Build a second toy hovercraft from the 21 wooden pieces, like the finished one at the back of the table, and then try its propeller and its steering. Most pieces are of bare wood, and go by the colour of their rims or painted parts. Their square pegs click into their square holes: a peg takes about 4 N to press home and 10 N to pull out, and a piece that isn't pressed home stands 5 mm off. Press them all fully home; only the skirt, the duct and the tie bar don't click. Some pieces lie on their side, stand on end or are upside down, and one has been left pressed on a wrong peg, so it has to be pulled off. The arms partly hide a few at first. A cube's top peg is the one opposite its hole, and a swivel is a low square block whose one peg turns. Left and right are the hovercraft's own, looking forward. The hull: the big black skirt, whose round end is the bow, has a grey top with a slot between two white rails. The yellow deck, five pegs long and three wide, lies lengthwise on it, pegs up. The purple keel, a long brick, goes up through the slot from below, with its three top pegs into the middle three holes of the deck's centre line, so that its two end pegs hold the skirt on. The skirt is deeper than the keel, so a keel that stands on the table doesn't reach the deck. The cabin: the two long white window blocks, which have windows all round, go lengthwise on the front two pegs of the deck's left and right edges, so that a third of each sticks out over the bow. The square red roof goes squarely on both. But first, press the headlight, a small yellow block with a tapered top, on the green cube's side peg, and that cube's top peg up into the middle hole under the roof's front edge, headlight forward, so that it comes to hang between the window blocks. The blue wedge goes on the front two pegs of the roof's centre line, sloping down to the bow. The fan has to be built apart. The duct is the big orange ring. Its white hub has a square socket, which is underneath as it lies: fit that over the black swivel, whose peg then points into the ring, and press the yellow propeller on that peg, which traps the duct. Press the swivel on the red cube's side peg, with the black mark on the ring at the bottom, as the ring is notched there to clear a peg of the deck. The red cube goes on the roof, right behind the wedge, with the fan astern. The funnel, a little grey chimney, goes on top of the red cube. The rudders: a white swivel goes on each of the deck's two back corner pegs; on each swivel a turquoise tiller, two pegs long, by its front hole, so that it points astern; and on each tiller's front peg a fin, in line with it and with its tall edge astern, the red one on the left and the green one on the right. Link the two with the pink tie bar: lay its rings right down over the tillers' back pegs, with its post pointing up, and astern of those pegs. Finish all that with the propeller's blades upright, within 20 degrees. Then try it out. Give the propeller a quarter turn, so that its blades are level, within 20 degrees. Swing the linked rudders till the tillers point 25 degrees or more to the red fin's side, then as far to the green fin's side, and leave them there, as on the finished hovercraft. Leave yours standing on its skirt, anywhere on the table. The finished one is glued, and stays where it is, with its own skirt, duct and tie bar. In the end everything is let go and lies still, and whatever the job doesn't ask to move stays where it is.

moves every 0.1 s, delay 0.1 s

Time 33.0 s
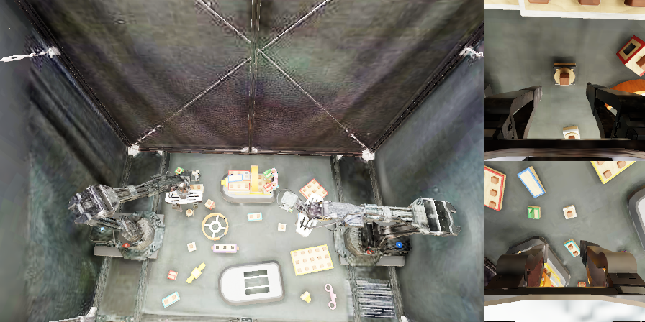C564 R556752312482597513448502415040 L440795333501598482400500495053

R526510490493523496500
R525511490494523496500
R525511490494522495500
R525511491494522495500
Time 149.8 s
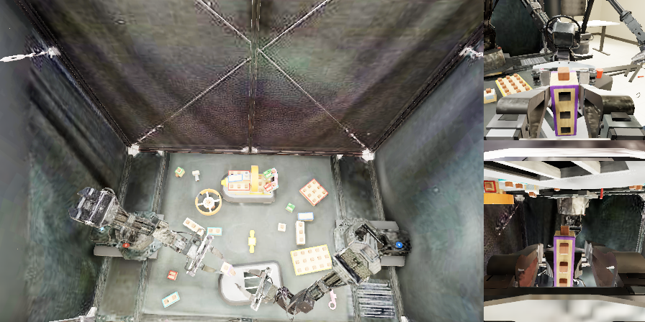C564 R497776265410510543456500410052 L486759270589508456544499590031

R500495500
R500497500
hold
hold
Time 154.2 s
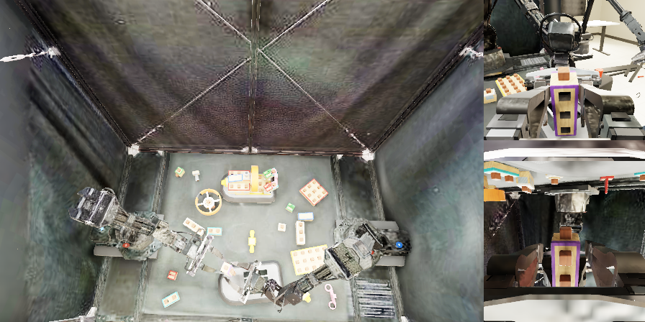C564 R486775270410509542458500409052 L486759270589508456544499590031

hold
hold
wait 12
R500500500500500500460
R500500501500500500460
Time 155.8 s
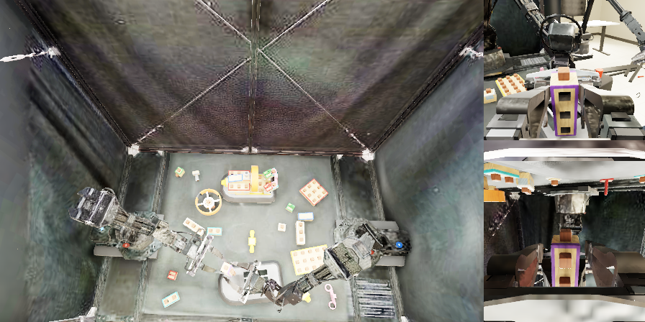C564 R486775270410509542458500409040 L486759270589508456544499590031

R500501501500500500460
R500501500500500500470
R500501500500500500470
R500500500500500500470
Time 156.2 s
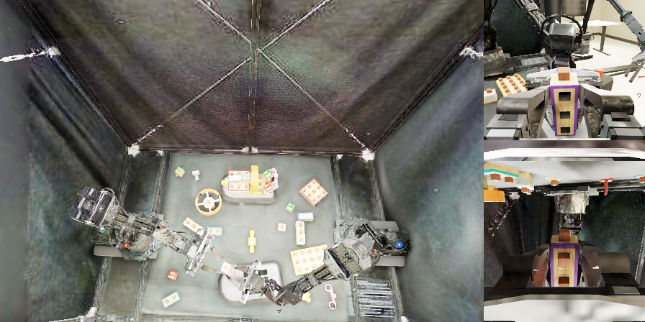C564 R486775270410509542458500409031 L486759270589508456544499590031

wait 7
L500501500500501500514
L500501500500501500511
L500500500500500500509
L502500502
L502500502
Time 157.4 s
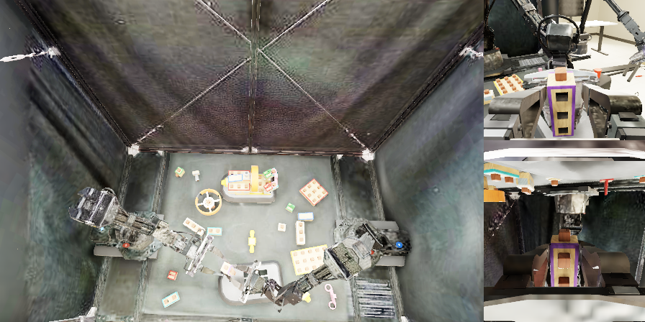C564 R486775270410509542458500409031 L486759270589508455545500589041

hold
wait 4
R506499494498498500490 L487498507
R512499487496497500490 L474497514
R513497484494497501490 L470497517
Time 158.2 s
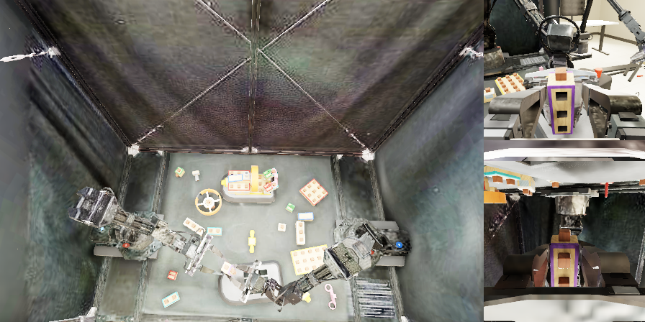C564 R487777270410511541458500409031 L482759271589509455545499589041

R502494479488493502490 L483503521498496507500
R490494477483490502490 L495511523496492514500
R484495477480489502490 L503515526495488518500
R481494480480489501490 L506516525495487519500
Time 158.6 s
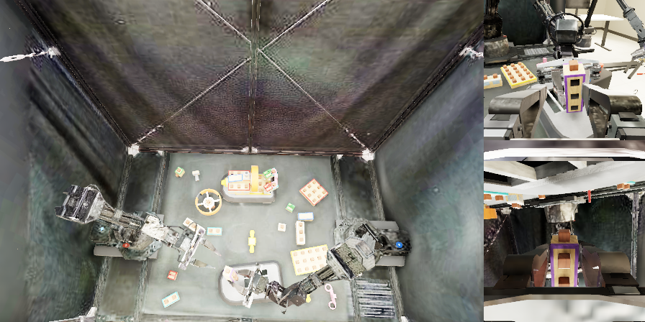C564 R487780263406518530467485407031 L478761277590518461538509592041

R479491482479490501490 L507513524494487518500
R479488481479489500490 L507510524494486517500
R481488480479490499490 L506507524494486516500
R483487480479490498490 L504506524493485516500
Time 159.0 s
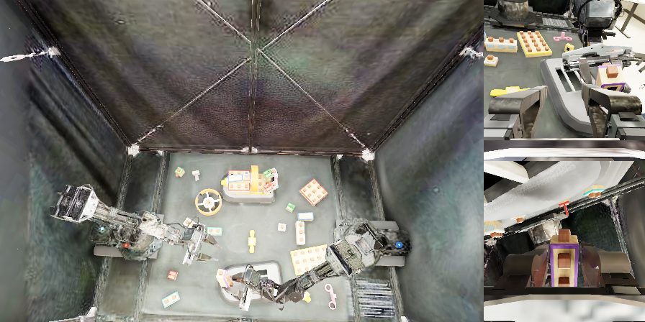C564 R482782258405528513477464410031 L479767284589536472520523595041

R485488480479491497490 L501505523493485515500
R486487481479491496490 L499504522493485515500
R488486483480492495490 L498502521492485514500
R490487484481492494490 L496502522492484514500
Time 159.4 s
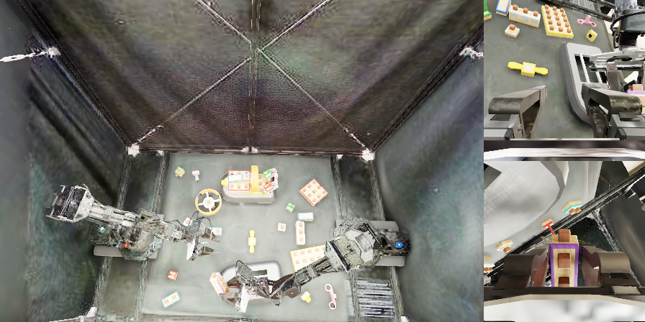C564 R479784252408538496481444419031 L477770291584551483498534594041

R492486486481493492490 L493502521493484514500
R494486487482493491490 L491501520493484514500
R496486490483495489490 L489500519493484514500
R498486493484496488490 L488499518492484513500
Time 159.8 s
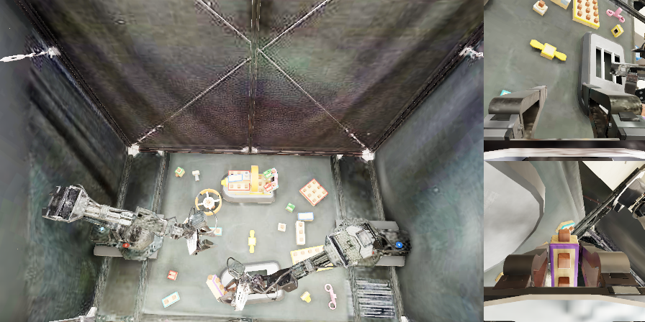C564 R478786248416550481476432431031 L473772297576565493474540588041

R502487496484498487490 L486498517492484513500
R503487499485499486490 L484497516492484513500
R505488503487501485490 L482496514493483513500
R507488506489502484490 L480496514493483513500
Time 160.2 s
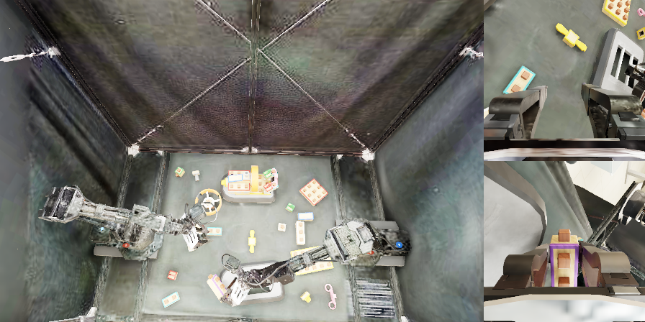C564 R482788248428563470459427444031 L467772301564577499451543576041

R508488511493502484490 L478495513494484514500
R509487513494503484490 L477494512493484513500
R511487517495505483490 L475493511493483513500
R511486518496507483490 L474493509493483513500
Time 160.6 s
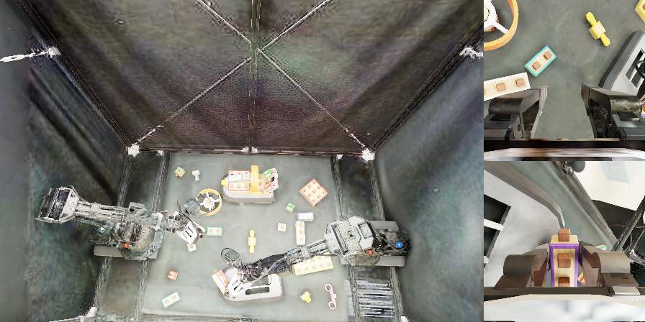C564 R487790253445577469439437452031 L458772304551586502431539561041

R512485522497508484490 L473491508494483514500
R513485523498509484490 L472490507494482514500
R513483525499511485490 L469489507495482514500
R514484527501512485490 L468488506495483514500
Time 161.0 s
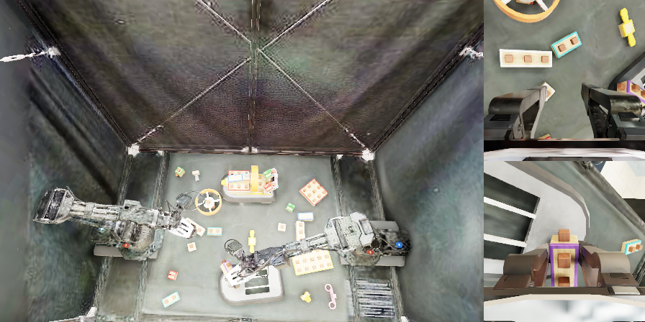C564 R494790262462588473420454461031 L447769305534594503414530541041

R515483528502512486490 L466486505495483514500
R515482529503512486490 L465486504495482515500
R515481529504513487490 L464484503496482515500
R516481531504514487490 L462483502497483515500
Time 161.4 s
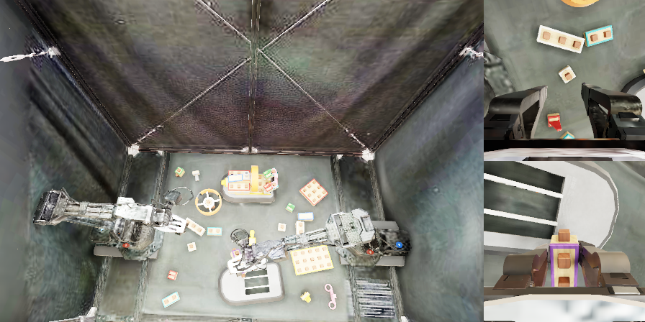C564 R501789273478596483407474474031 L435765305517599502404516521041

R516480530505515488490 L463482501497484514500
R516479531506516488490 L464482501498485514500
R516484531507516489490 L478488502499490509500
R517490531507516490490 L491494502500495505500
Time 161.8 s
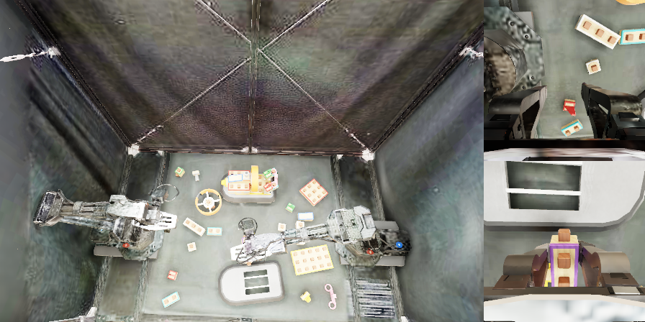C564 R508787284493600493401493491031 L423760304502600499400502506041

R510503522506511494490 L499497502500497502500
R505512513504506497490 L501498502
R504519506502503498490 L501499502
R504522504501503498490 L501499503
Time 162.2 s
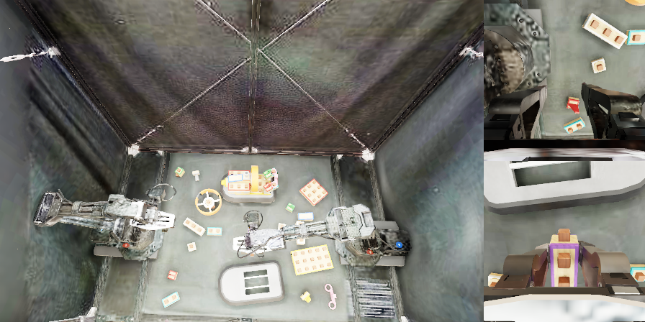C564 R511790290498600500400498501031 L423759304501600499400501505041

R503519502 L500499502
R501515501
R501512500
R500510499
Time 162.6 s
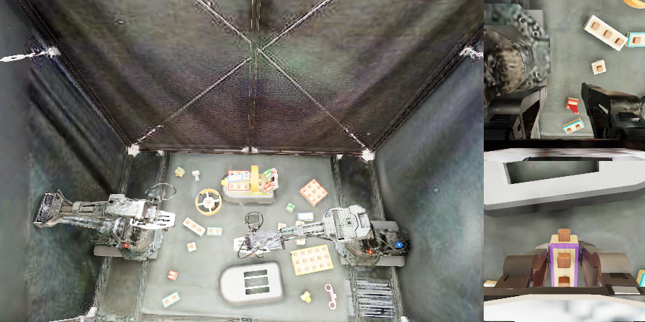C564 R511796290499600500400499503031 L423759305501600499400501503041

R501510499
R501509500
R501509500
R501507500
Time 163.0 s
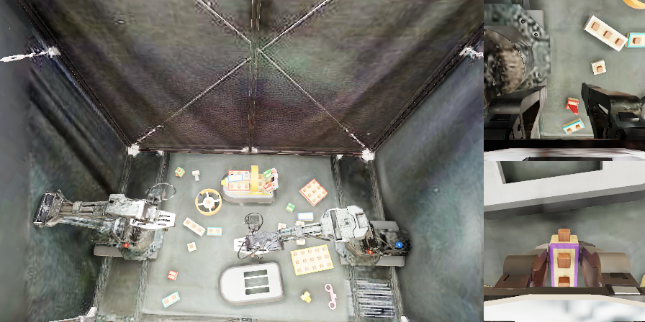C564 R511799290499600500400499503031 L423759305500600499400500503041

R500504500
hold
hold
hold
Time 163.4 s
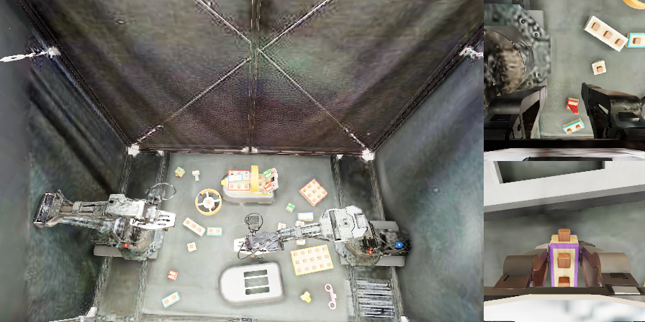C564 R511800290499600500400499503031 L423759305500600499400500503041

hold
R500500500500500500515
R501499500500500499515
R500499500500500499514
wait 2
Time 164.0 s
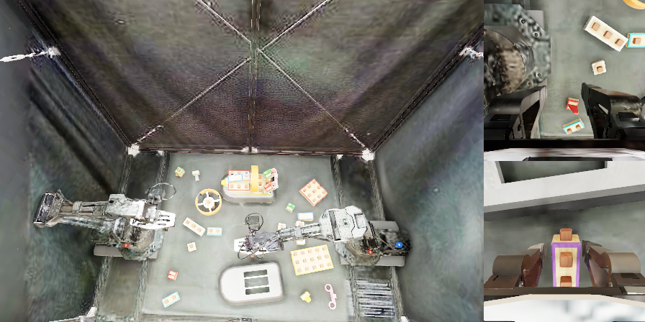C564 R512800290501600500400501503045 L423759305500600499400500503041

R497498500
R498498500
R498498500
R498499500
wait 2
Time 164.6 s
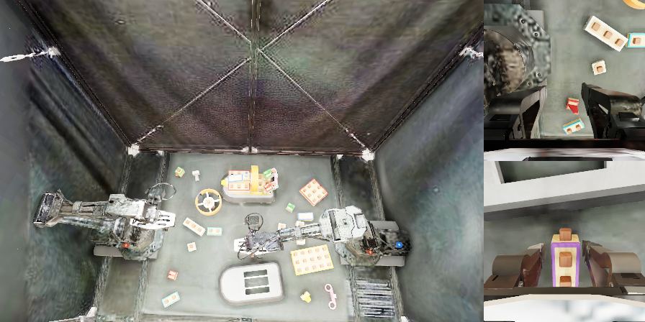C564 R511800290500600500400500503045 L423759305500600499400500503041

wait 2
R500480500500500500508
R500459499500500500508
R499448496500495501505
R497447493499488502500
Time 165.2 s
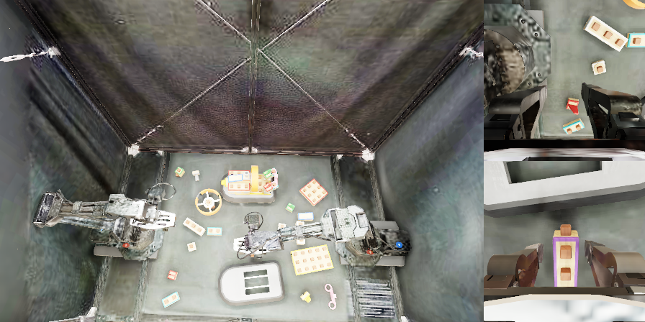C564 R512791291502600500400502502052 L423759305500600499400500503041

R496462488499482502500
R497474483499478502500
R497484480500477502500
R497489479500476502500
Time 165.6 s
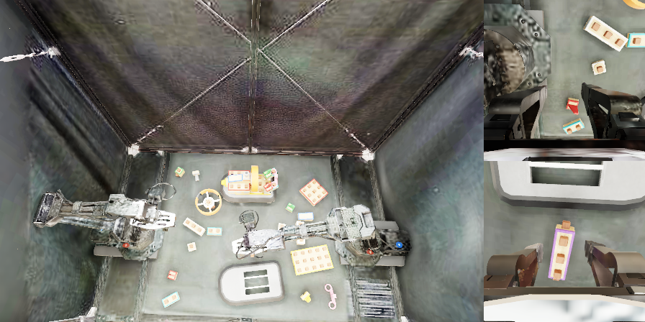C564 R511783288501600500402501478052 L423759305500600499400500503041

R496492480500476502500
R497494481499476501500
R497496481499476501500
R498499480500476500500
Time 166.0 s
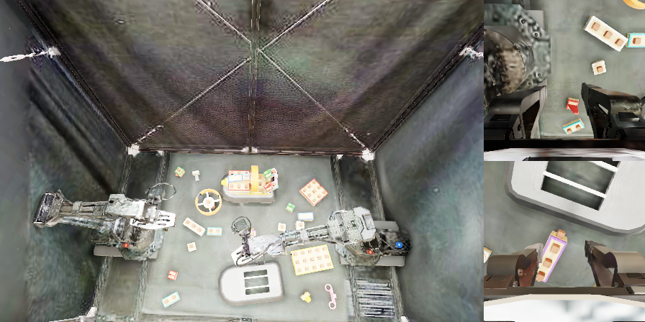C564 R510781283500600500413500451052 L423759305500600499400500503041

R498499480500476500500
R498500479500476500500
R498499480500476501500
R498499480500476501500
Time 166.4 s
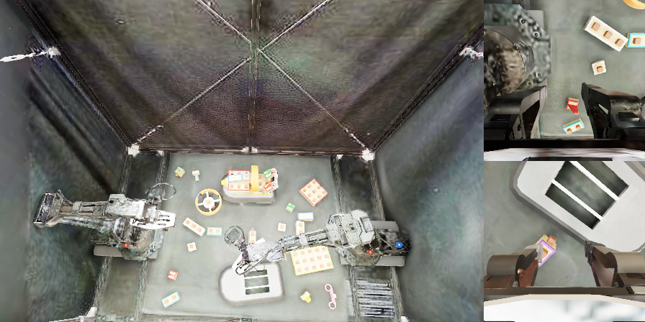C564 R509781277500600500430500429052 L423759305500600499400500503041

R499499481500476500500
R499500480499476500500
R499499480499476500500
R499499480499476501500
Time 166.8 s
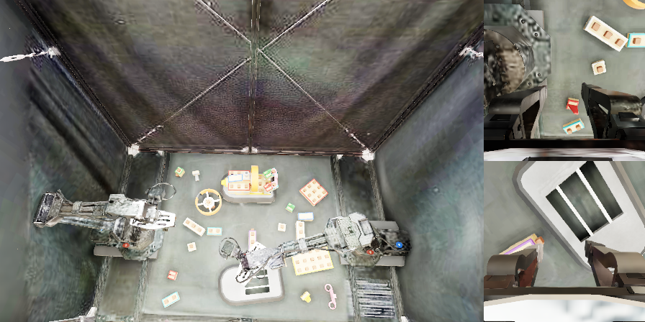C564 R509781272501600500453500411052 L423759305500600499400500503041

R500499479500476501500
R500499479500476501500
R499500478499476501500
R500501479500476500500
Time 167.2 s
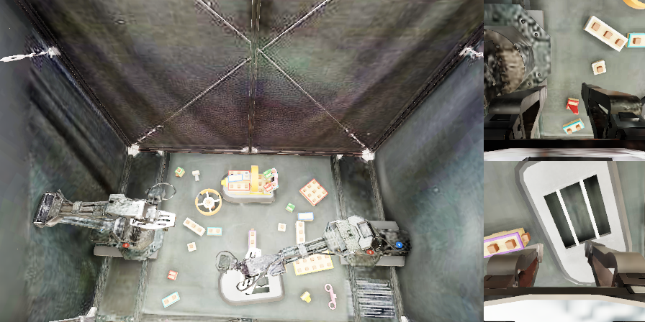C564 R508781267501600500481500402052 L423759305500600499400500503041

R500506480500477500500
R501509479500476500500
R500514484499484501500
R500516489499492501500
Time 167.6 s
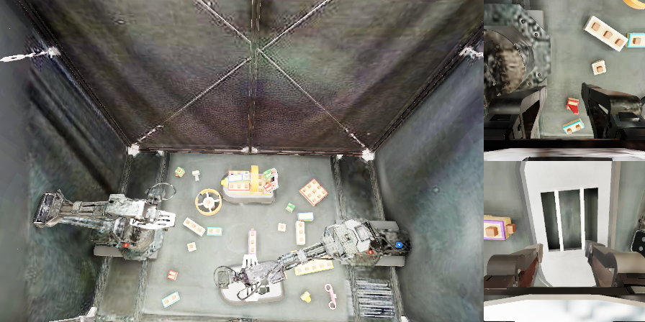C564 R508784262501600500506500400052 L423759305500600499400500503041

R501517494
R503516496
R504513496
R504512496
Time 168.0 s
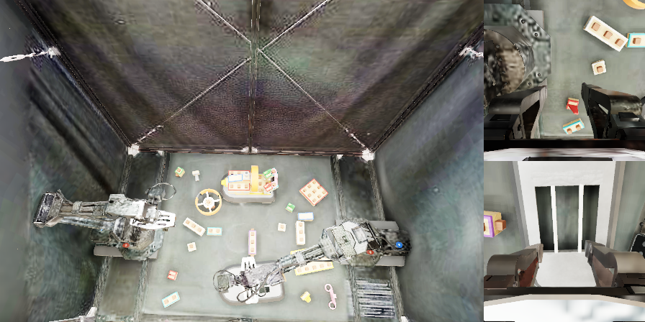C564 R507788261500600500508500400052 L423759305500600499400500503041

R504512496
R504512496
R504512496
R505509496
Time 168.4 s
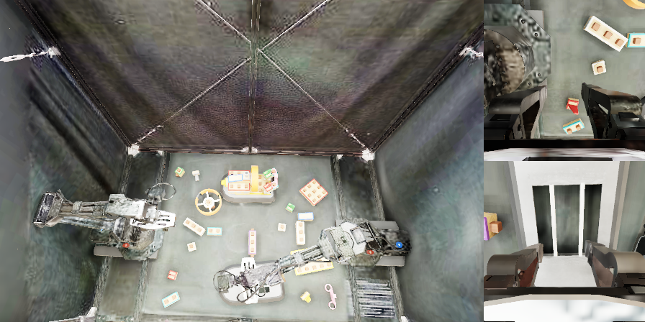C564 R507792261500600500508500400052 L423759305500600499400500503041

R505505495
R505504496
R505504496
R504503496
R504503496
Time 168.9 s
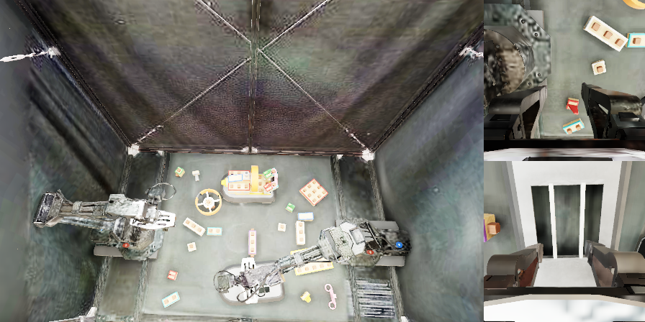C564 R508792261500600500508500400052 L423759305500600499400500503041

R503501497
R503501497
R502500498
hold
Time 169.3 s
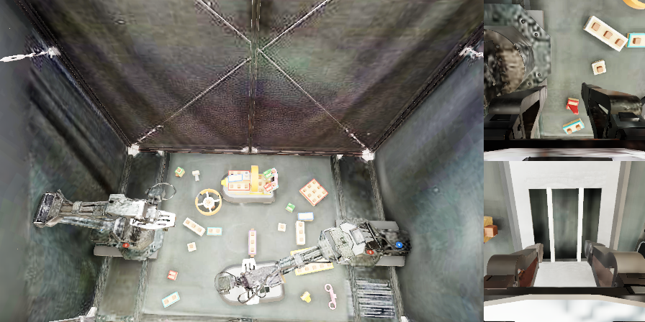C564 R509793260501600500509500400052 L423759305500600499400500503041

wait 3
R499498500
hold
R499500499
R498502499
R498505499
R498508499
R499510499
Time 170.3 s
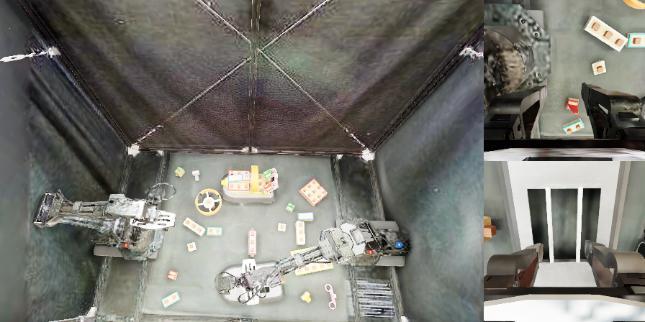C564 R508794260500600499509499400052 L423759305500600499400500503041

R500512500
R501512500
R501513500
R500513500
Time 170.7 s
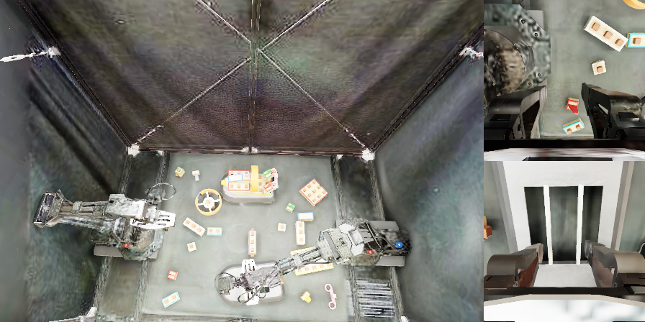C564 R508796260500600499509499400052 L423759305500600499400500503041

R501513500
R502510500
R501507500
R501505500
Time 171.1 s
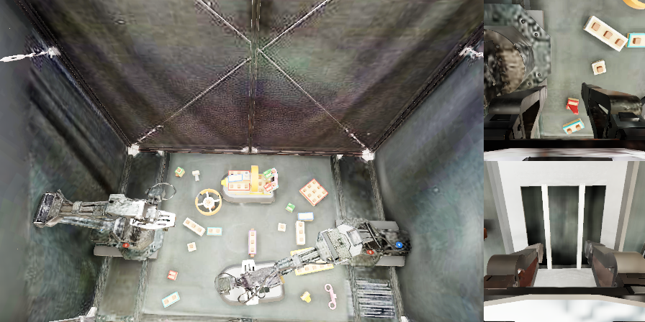C564 R508798260500600499509499400052 L423759305500600499400500503041

R501505500
R501504500
R501505500
R501503500
R500502500
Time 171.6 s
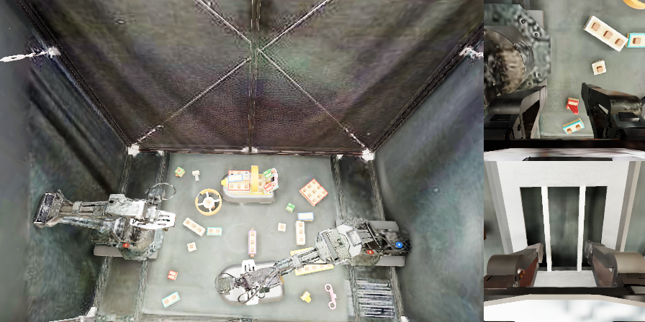C564 R508799260501600499509499400052 L423759305500600499400500503041

hold
hold
hold
R500500501500500500460
R499499501500500501460
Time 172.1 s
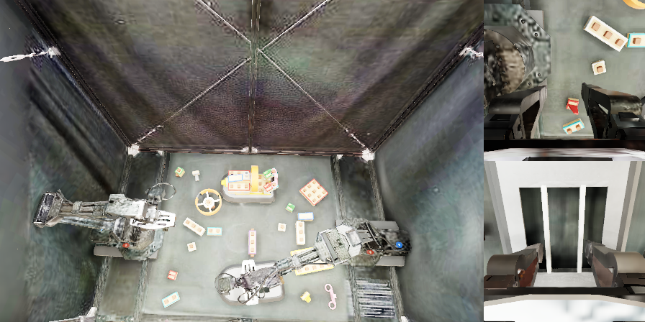C564 R508800260501600499509499400040 L423759305500600499400500503041

R500500501500500500460
R500500500500500500461
R500500501500500500461
hold
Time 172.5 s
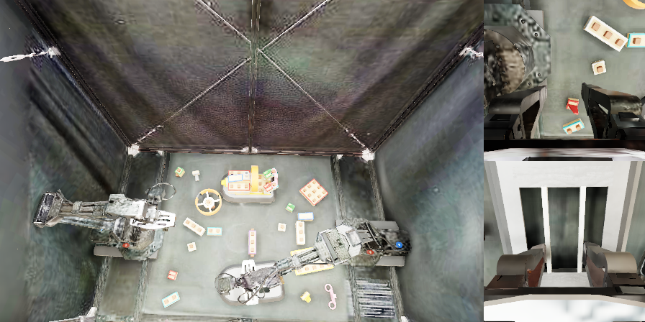C564 R508800260501600499509499400039 L423759305500600499400500503041

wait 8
R500481500
R500462500
R498448504500505501490
R493441508499510503490
R492452514499516504490
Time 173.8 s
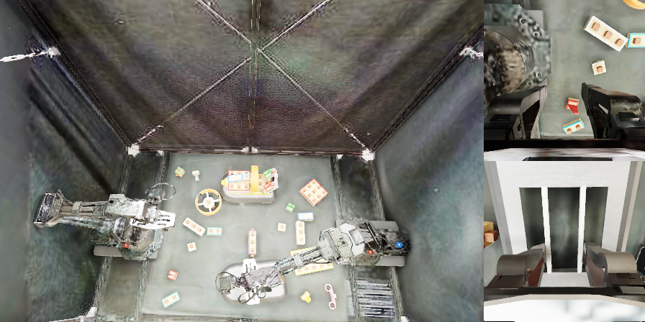C564 R510790261504600501506500400039 L423759305500600499400500503041

R493465520499521504490
R493477524499523503490
R493483525499524503490
R495488524500523502490
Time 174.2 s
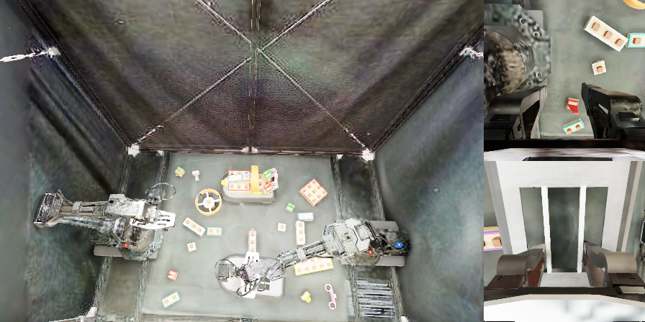C564 R508783267502600500481500402039 L423759305500600499400500503041

R497489523500523502490
R498489523500523502490
R498491524500523502490
R499491524499523502490
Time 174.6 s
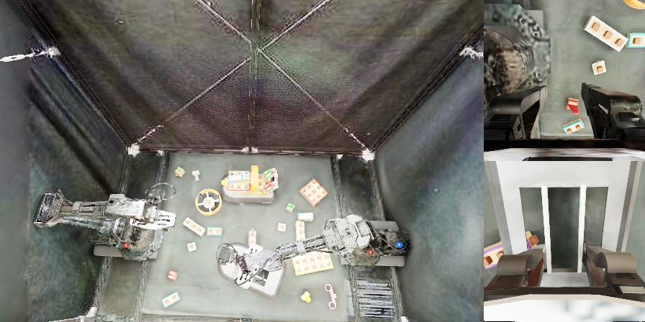C564 R508783274502600500455501411039 L423759305500600499400500503041

R499490524499523503490
R499490524500523502490
R500491524500523502490
R500492523500523502490
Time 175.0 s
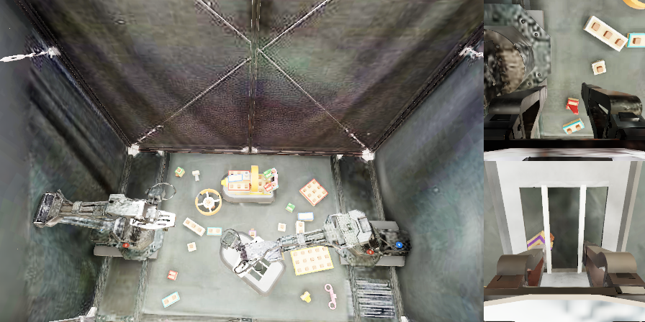C564 R508783281501600499433500426039 L423759305500600499400500503041

R500491523500523502490
R501491524500523502490
R502492524500523502490
R502492524500523502490
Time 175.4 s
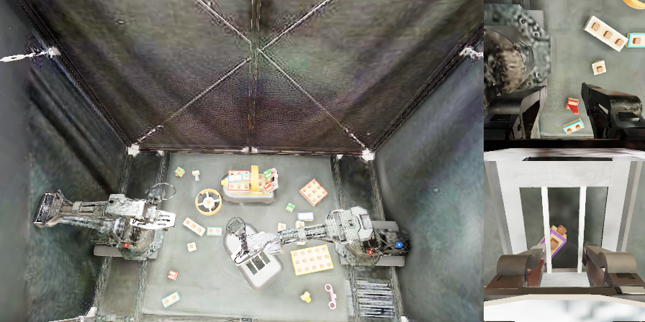C564 R509783288501600499416500446039 L423759305500600499400500503041

R501492524500523502490
R502492524500523502490
R503493524500523501490
R504494523500523501490
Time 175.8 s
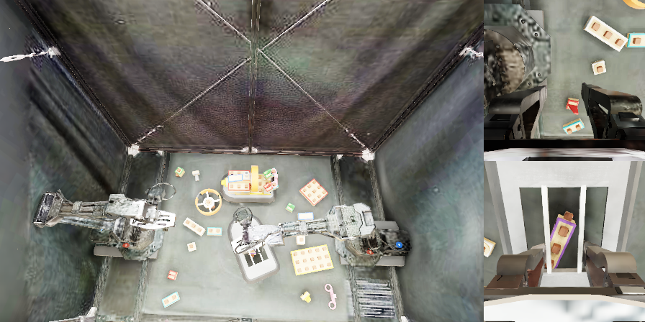C564 R510783294500600499404500471039 L423759305500600499400500503041

R505497523500523501490
R504504522500523502490
R504510521500522502490
R502507515500514502490
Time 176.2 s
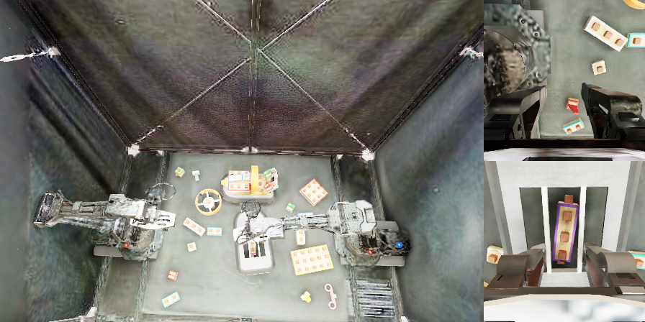C564 R512786301499600499400499497039 L423759305500600499400500503041

R501508509500507501490
R499510505500503501490
R499512503
R500514503
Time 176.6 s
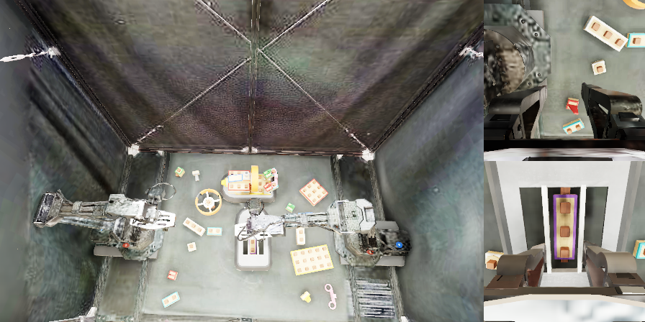C564 R511789302497600499400498502039 L423759305500600499400500503041

R501513503
R501511503
R501511503
R501510504
